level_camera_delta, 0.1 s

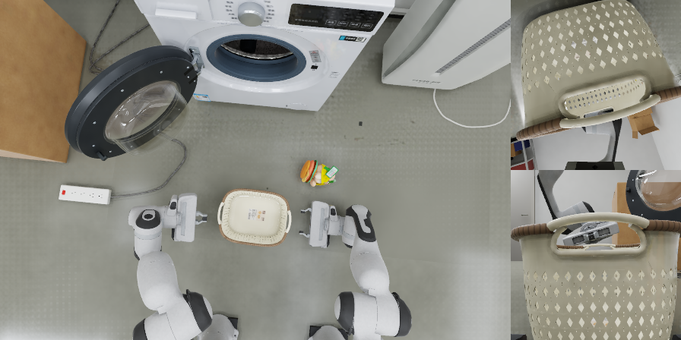R 213 1377 -92, -100 0 10, 10 0 100, 78. L -209 1269 -68, 97 22 -4, 10 -28 95, 0. Camera 1452, 0 99 10, 100 0 0

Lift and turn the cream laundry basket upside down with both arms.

R500500500500500500500 L495560513501504488500
